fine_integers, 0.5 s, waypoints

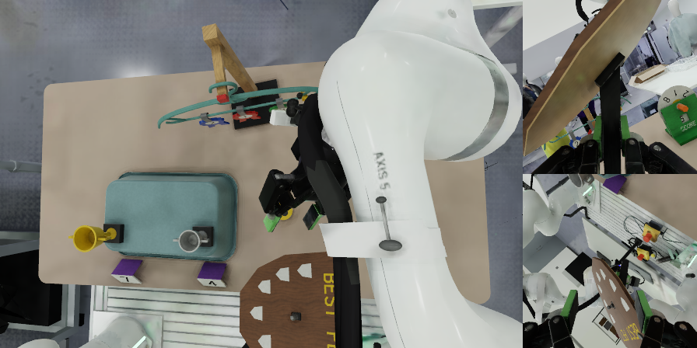R 420 -155 343, -69 46 -55, 0 -77 -64, 68. L 255 -143 264, 96 -18 23, -7 -91 -41, 21. Camera 467 -210 860, 5 19 -98, 1 -98 -19
41985,-15528,34282,-22986,-3285,9261,6821,25526,-14293,26442,-17476,5590,-22989,2057

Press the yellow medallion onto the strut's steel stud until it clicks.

42669,-12832,26758,-25486,-2623,8747,6818,25515,-14289,25466,-17498,5572,-23017,3
